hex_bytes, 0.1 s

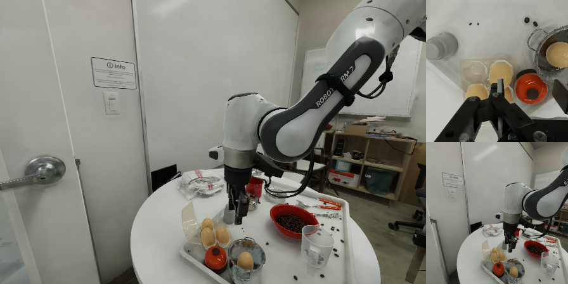R 70 332 438, -1 100 4, 17 4 -98, 60. Camera 480, 0 25 97, 100 -2 0

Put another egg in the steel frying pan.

7E57B18267FF7F780052B
